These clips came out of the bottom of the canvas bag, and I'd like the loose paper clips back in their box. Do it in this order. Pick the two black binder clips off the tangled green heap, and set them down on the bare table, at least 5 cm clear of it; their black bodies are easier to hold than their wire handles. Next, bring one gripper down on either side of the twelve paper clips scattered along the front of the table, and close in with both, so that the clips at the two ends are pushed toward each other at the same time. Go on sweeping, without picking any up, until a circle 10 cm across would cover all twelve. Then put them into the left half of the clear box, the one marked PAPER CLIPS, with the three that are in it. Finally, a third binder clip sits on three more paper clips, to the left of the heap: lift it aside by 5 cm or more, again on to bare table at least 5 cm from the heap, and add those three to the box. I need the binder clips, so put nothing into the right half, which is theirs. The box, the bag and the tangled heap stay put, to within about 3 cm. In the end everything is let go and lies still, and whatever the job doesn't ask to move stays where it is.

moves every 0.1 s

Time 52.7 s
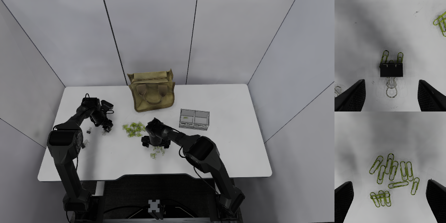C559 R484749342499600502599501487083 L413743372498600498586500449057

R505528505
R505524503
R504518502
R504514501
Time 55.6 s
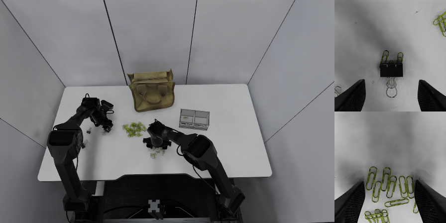C559 R485755343499600502599501485056 L413743372498600498586500449057

R500500500500500500495
R500500499500500500495
R500500500500500500495
R500500500500500500495
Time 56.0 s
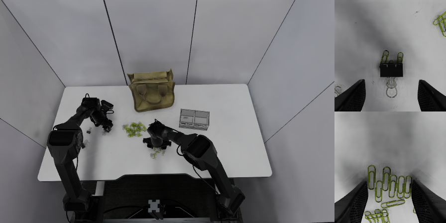C559 R485755343499600502599502485049 L413743372498600498586500449057

R500500499500500500495
R500500500500500500495
R500500500500500500495
R500500500500500500495
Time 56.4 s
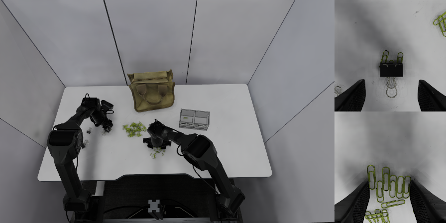C559 R485755343499600502599502485045 L413743372498600498586500449057

R500500500500500499495
R501490500500500500509
R501481499
R501477499
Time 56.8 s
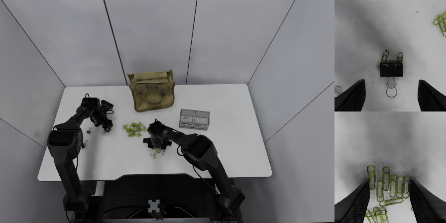C559 R485754343500600501599500485045 L413743372498600498586500449057

R499474501
R498479502
R497484503
R497488503
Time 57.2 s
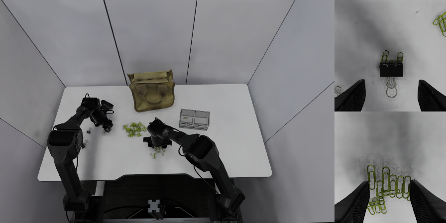C559 R486751342500600500599500485045 L413743372498600498586500449057

R496490503
R496490503
R496490503
R497491502
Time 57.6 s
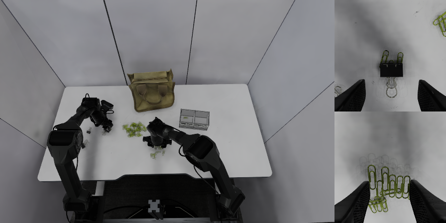C559 R485749343499600501599501485045 L413743372498600498586500449057

R498494501
R499498500
hold
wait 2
R511491510
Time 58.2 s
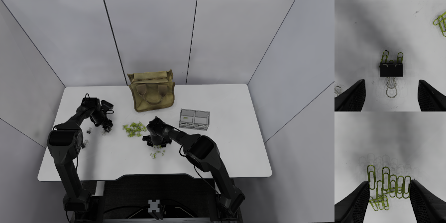C559 R485748343499600502599501485046 L413743372498600498586500449057

R521481520
R535469533501499500500
R545463542
R551465546503499501500
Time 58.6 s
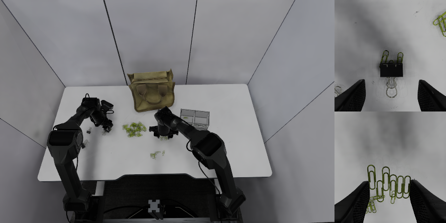C559 R495738354498600503599502485046 L413743372498600498586500449057

R554470548504499501500
R555480550505499501500
R556487551506498500500
R552493548506498500500
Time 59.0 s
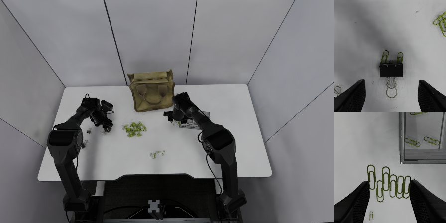C559 R513730372495599509599506485046 L413743372498600498586500449057

R548499544505498500500
R537504533503498499500
R527507523
R515507512
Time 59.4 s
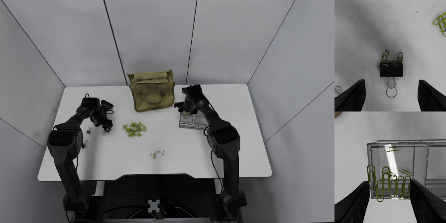C559 R524729383495599514599507486046 L413743372498600498586500449057

R507507505
R503507501
R502507501
R502507501
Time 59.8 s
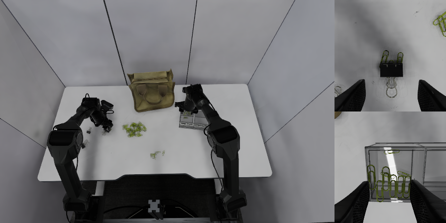C559 R525730383495599514599507487046 L413743372498600498586500449057

R502505500
R502503500
hold
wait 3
R501505500499488499500
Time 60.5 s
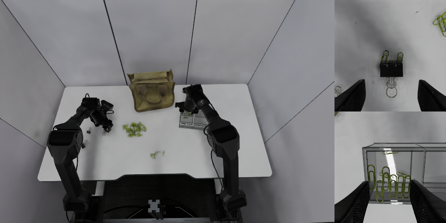C559 R525731383495599513599506488046 L413743372498600498586500449057

R501509500498476497500
R502513500496465496500
R501513500495460496500
R501513500496458496500
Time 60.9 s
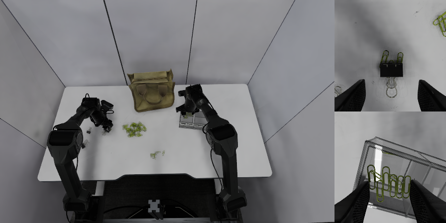C559 R527735384496600507597502525046 L413743372498600498586500449057

R500512499497458496500
R500516500498466497500
R499519500498475497500
R499522501498486498500
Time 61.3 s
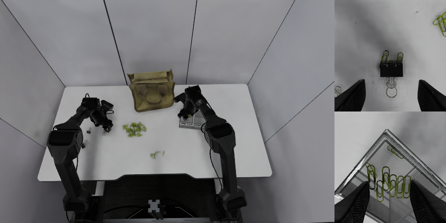C559 R528741383497600501582502558046 L413743372498600498586500449057

R499524501498493499500
R498516503
R498507504
R498501504
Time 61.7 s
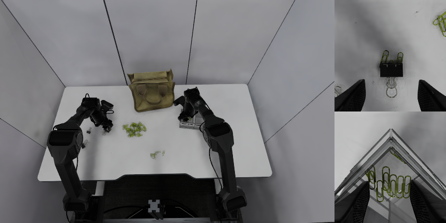C559 R529746382498600498579502561046 L413743372498600498586500449057

R498499504
R498499504
R498499503
R498499503
R499499502
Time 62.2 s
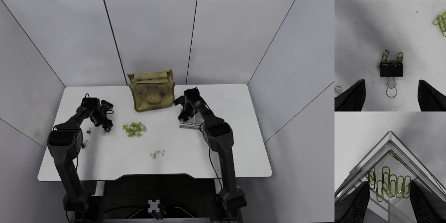C559 R528746383498600499579502561046 L413743372498600498586500449057

hold
hold
hold
hold
R500500500500500500514
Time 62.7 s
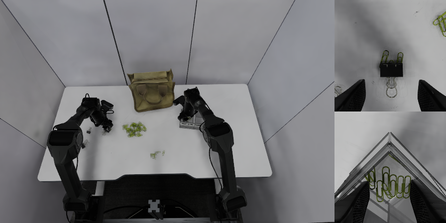C559 R528746383498600500579502561048 L413743372498600498586500449057

R500500500500500500506
hold
hold
hold
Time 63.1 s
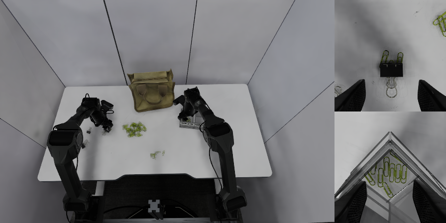C559 R528746384498600500579502561052 L413743372498600498586500449057

hold
R500485499504500501500
R499469499507500502500
R493457492509499502500
R486450487510498503500
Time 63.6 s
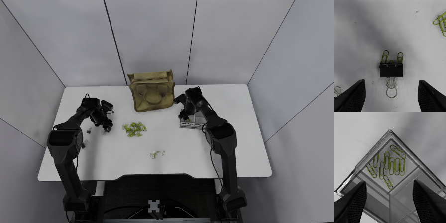C559 R528738382496600506579499562052 L413743372498600498586500449057

R470466470505496501500
R457484455499494500500
R449499445495493499500
R448505442494492498500
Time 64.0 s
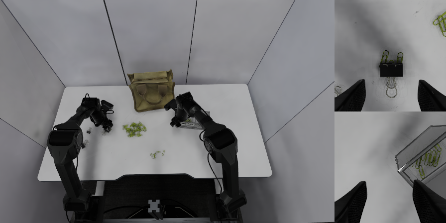C559 R515733367496600504573500568052 L413743372498600498586500449057

R449509443495493499500
R450513445497494501500
R451518446497494502500
R451521447497495503500
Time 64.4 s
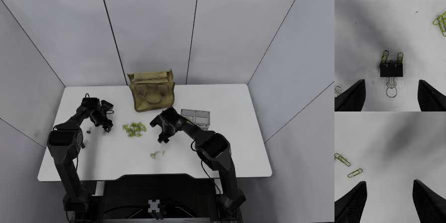C559 R499739349498600499566502575052 L413743372498600498586500449057

R452521450497495504500
R455522452497496503500
R468525465498497502515
R480527476498499501515
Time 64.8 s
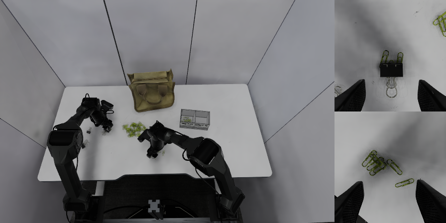C559 R486746334496600497561505579063 L413743372498600498586500449057

R490523488498501501540
R496519496499502501533
R498511498499502500518
R499505498
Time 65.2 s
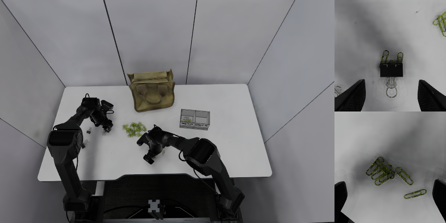C559 R485752333495600497561506579098 L413743372498600498586500449057

R499502498
R499501498
R499501498
hold
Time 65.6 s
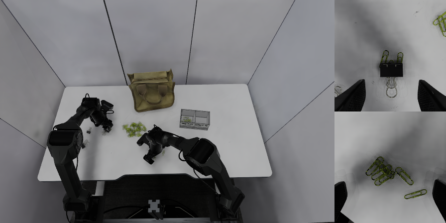C559 R485752333496600496561506579098 L413743372498600498586500449057

R497506498
R494511497
R494509498
R494504499
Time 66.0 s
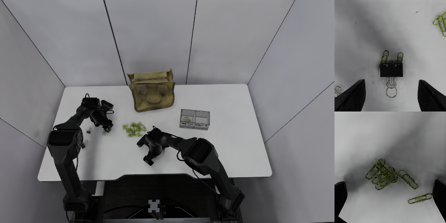C559 R485755332497600495562506578098 L413743372498600498586500449057

R493498497501502502500
R492496494501504502500
R490496488500507501500
R490497483500509501500
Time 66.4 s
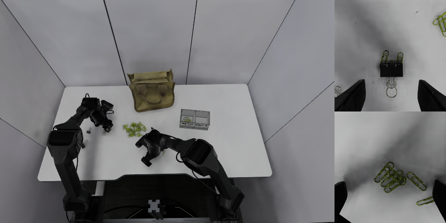C559 R482755330496600496566506575098 L413743372498600498586500449057

R490497481500511501500
R490497481500511501500
R491497483500510501500
R492497485500508501500
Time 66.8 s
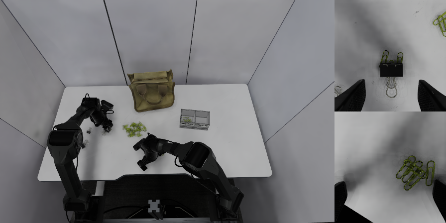C559 R479755324495600497574506567098 L413743372498600498586500449057

R495497490500505500500
R498497495
R500497498
R501497499
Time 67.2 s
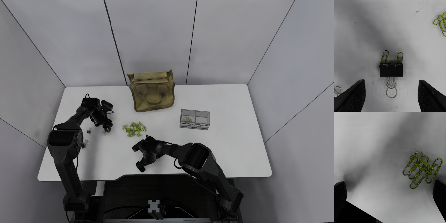C559 R477755323495600497576506565098 L413743372498600498586500449057

R504489503500504500500
R508482506500507500500
R514479514501517499500
R521478520501526497500
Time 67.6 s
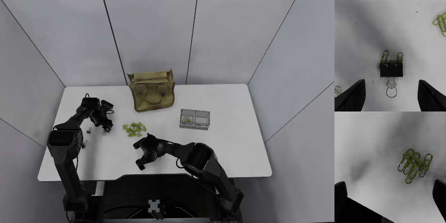C559 R478751324494600498583506556098 L413743372498600498586500449057

R523481522501529496500
R522483522501527496500
R517486518502520497500
R513487514502515498500
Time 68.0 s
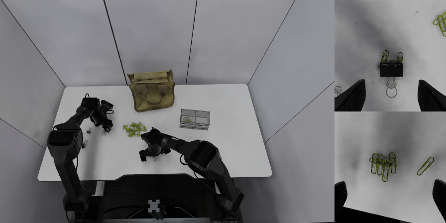C559 R483748330497600500595503530098 L413743372498600498586500449057

R509490510501508498500
R506492507501504499500
R505493505
R504495504
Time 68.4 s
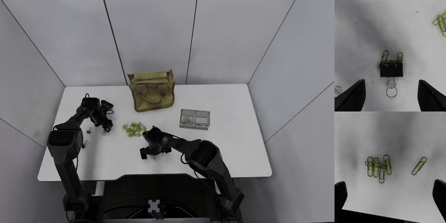C559 R484747331498600500597502525098 L413743372498600498586500449057

R504495503
R504495503
R504495503
R503497502
R502499501
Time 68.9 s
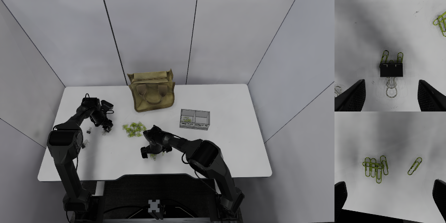C559 R485746332498600501597501525098 L413743372498600498586500449057

hold
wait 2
R500510500500499500494
R501521500500497500494
R501526500
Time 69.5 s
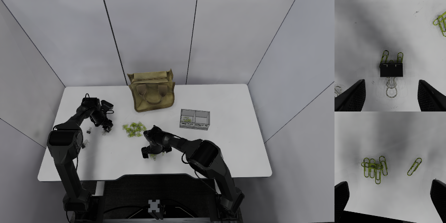C559 R485747332498600501597501525093 L413743372498600498586500449057

R502529500
R501526500
R501522500
R500516500
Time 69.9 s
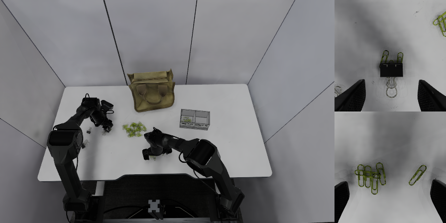C559 R486753332498600501597501526093 L413743372498600498586500449057

R500512499
R501510499
R501509499
R501509499
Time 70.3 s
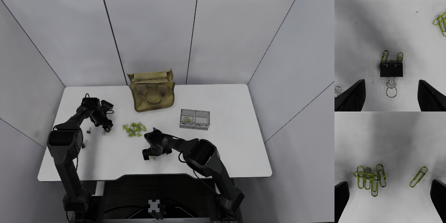C559 R485754332498600501597501526093 L413743372498600498586500449057

R501509499
R501507499
R501504499
hold
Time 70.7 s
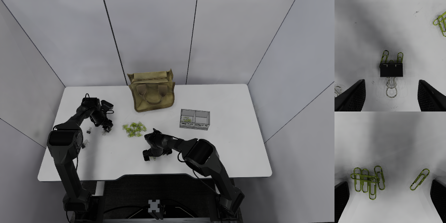C559 R486755331499600501596501527093 L413743372498600498586500449057

hold
hold
R500500500500500500495
R500500500500500500495
R500500500500500500495
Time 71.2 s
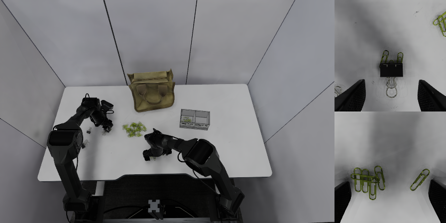C559 R486756332499600501596501527088 L413743372498600498586500449057

R500500500500500500495
R500500500500500500495
R500500500500500500495
R500500500500500500495
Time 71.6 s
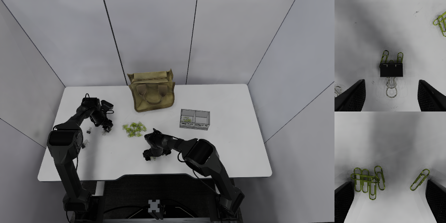C559 R486756332499600501596501527081 L413743372498600498586500449057

R500500500500500500495
R500500500500500500495
R500500500500500500495
R500500500500500500495
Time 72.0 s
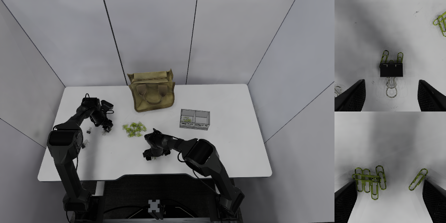C559 R486756332499600501596501527074 L413743372498600498586500449057

R500500500500500500495
R500500500500500500495
R500500500500500500495
R500500500500500500495
